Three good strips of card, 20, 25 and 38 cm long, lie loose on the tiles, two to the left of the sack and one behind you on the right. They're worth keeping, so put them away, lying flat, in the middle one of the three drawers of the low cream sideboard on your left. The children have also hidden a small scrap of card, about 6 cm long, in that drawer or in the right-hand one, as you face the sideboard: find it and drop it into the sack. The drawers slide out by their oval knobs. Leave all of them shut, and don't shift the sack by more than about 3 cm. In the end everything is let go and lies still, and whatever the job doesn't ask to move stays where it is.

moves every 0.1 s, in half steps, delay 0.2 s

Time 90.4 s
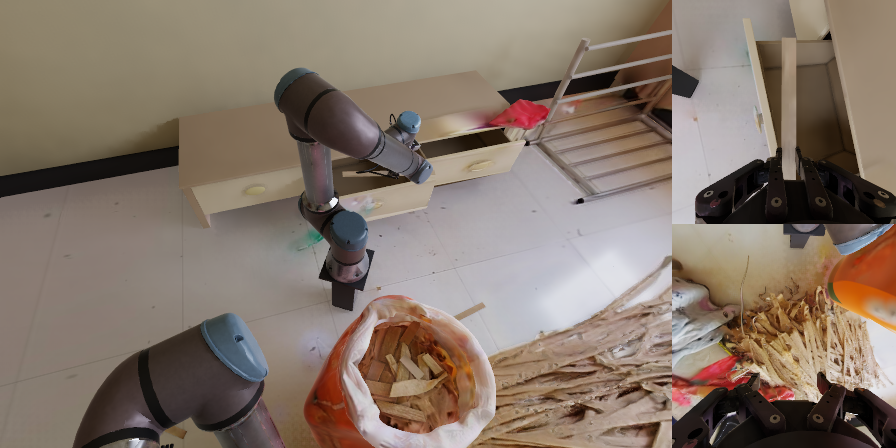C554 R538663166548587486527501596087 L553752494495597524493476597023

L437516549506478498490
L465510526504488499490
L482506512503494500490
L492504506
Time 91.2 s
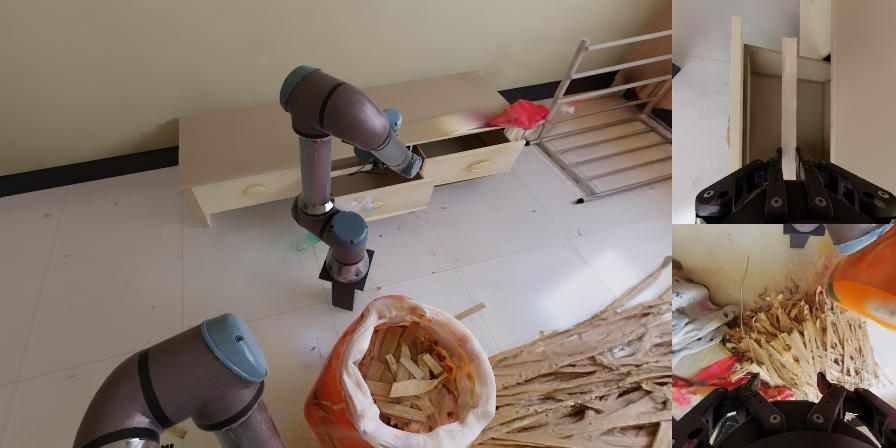C554 R538663166548587486527501596087 L539756507493596528475471592023

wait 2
L503506503
L505522516
L509550534503500500490
L513580554506500501490
L513614570508500501490
L508644579511500501490
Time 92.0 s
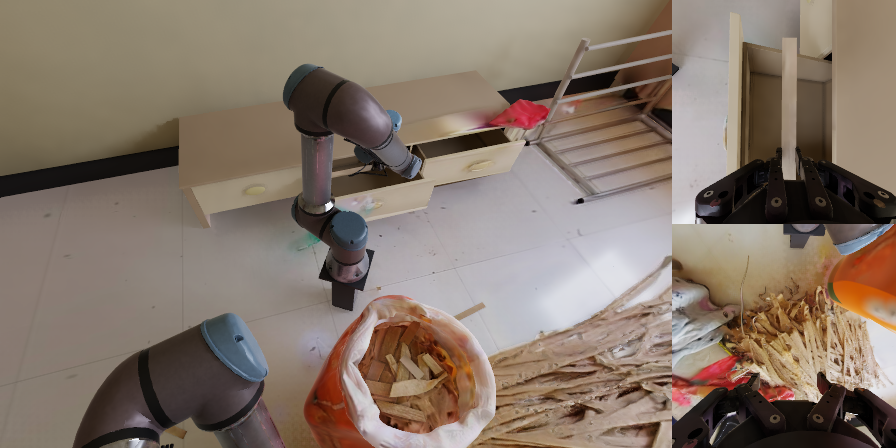C554 R538663166548587486527501596087 L539758507492596528475471592023

L500668580513502503490
L490686573513502503490
L478692562513500503490
L468688547513500503490
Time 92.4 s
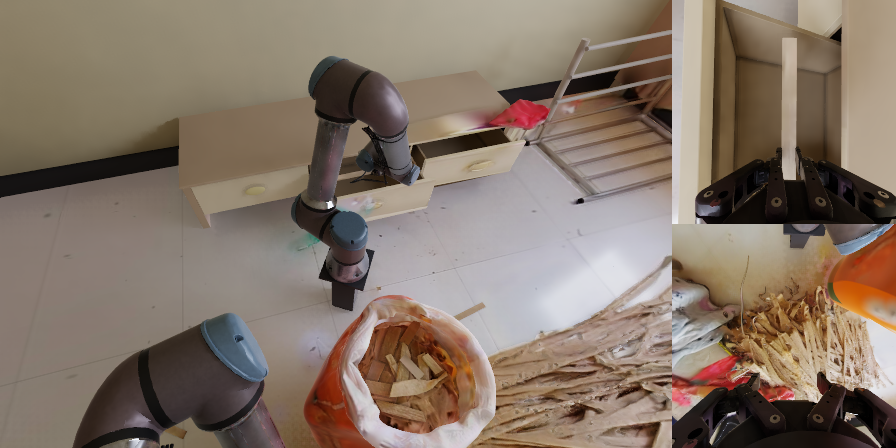C554 R538663166548587486527501596087 L540774517491594532475467591023

L464674532511500504490
L464648519510500502490
L469612510507500502490
L478574505
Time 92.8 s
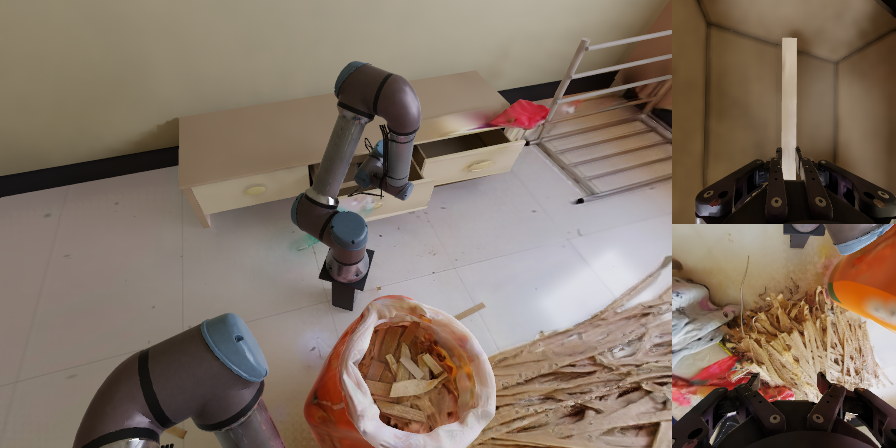C554 R538663166548587486527501596087 L538794523490593536476463589023

L487542503
L491522502
L497510503
L498504501
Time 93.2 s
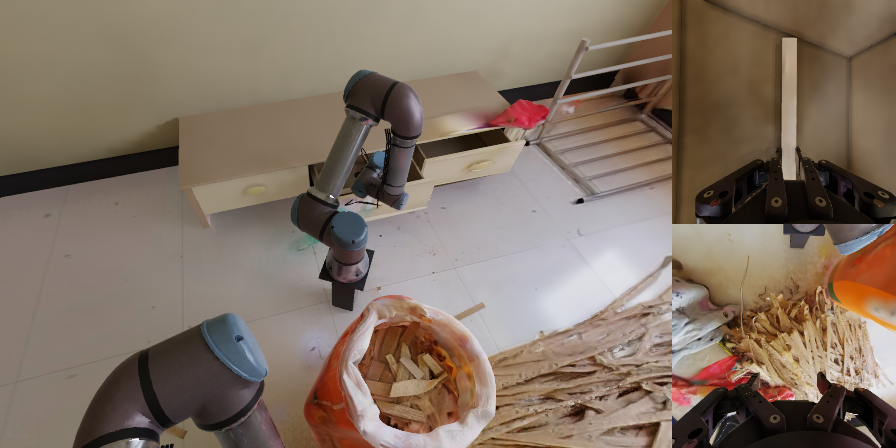C554 R538663166548587486527501596087 L534807524489592539476460588023

hold
hold
hold
hold
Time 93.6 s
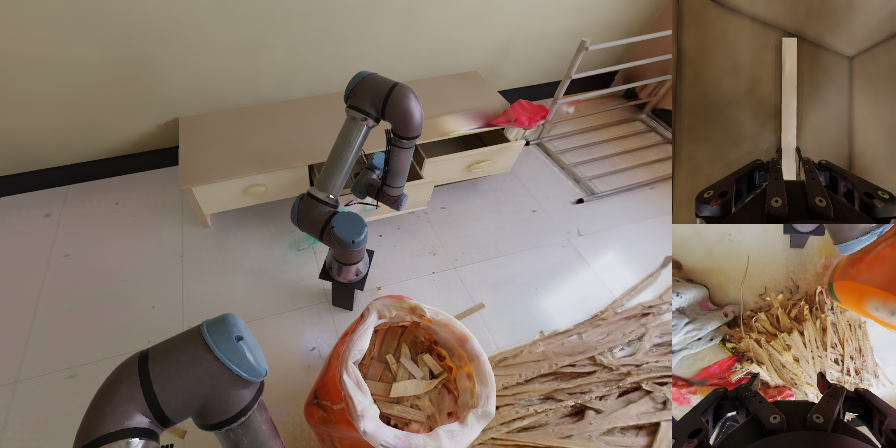C554 R538663166548587486527501596087 L534808524489592539476460588023

L501500502500500500514
L500500500500500500506
L500500500500500500506
L500500500500500500506
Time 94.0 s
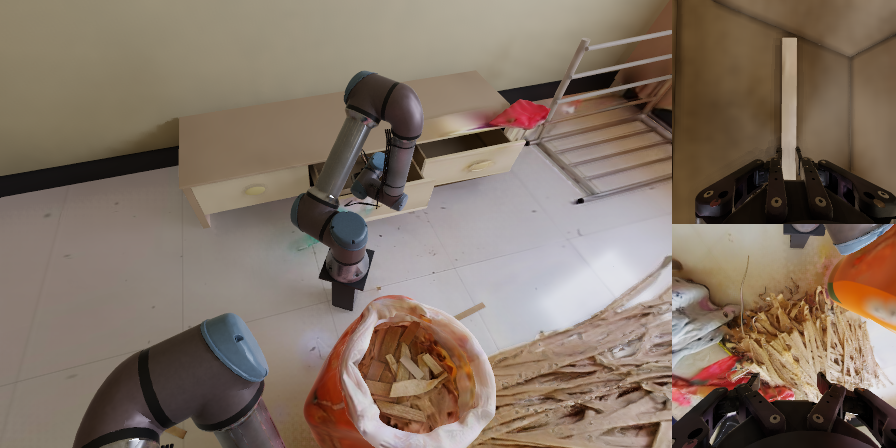C554 R538663166548587486527501596087 L534808524489592539476460588023

L500500500500500500506
L500500500500500500495
hold
hold
